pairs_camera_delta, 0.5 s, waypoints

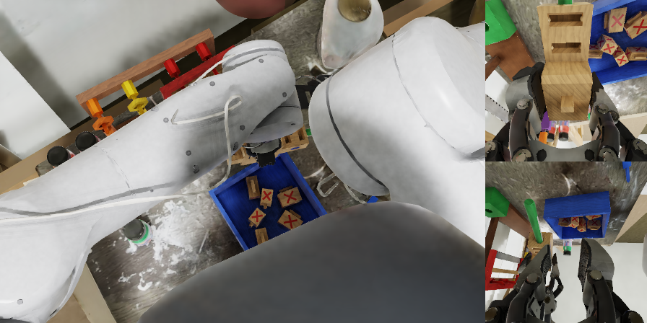R 182 -30 893, -46 32 83, 34 93 -17, 32. L 26 -31 915, 2 18 98, 23 96 -18, 45. Camera 1022, 0 -21 -98

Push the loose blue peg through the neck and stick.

R: position x=+36 y=+41 z=+45 rotation rx=+0.8 ry=+0.4 rz=-17.4 grip=+1 | L: position x=-25 y=+6 z=+0 rotation rx=-1.2 ry=-3.2 rz=-14.9 grip=-45
